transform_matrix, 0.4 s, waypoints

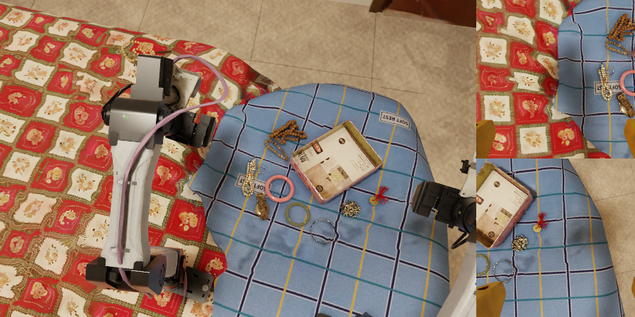R 271 -275 318, 46 -1 -89, 0 -100 1, 94. L 272 271 323, 48 -2 -88, -2 -100 1, 94. Camera -68 33 1070, 37 13 -92, 32 -95 0
right matrix: 0.889 -0.001 0.458 0.271 0.002 -1.000 -0.005 -0.275 0.458 0.006 -0.889 0.318; gripper: 0.094
left matrix: 0.877 -0.016 0.479 0.272 -0.010 -1.000 -0.015 0.271 0.480 0.009 -0.877 0.323; gripper: 0.094

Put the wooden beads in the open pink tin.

left matrix: 0.877 -0.016 0.479 0.297 -0.010 -1.000 -0.015 0.245 0.480 0.009 -0.877 0.295; gripper: 0.092
